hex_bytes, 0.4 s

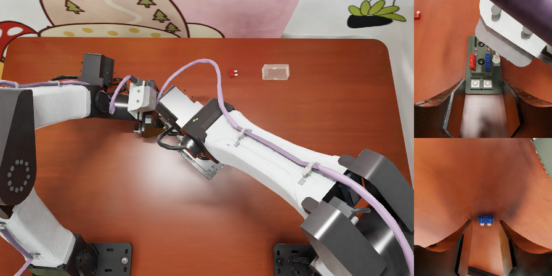R 21 658 103, -4 100 3, 67 0 74, 35. L -77 657 211, 97 24 -3, -2 -2 -100, 48. Camera 675, 0 97 24, 100 0 0

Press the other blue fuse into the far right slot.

7ED80580F8107EF8019AA800800800800800800918
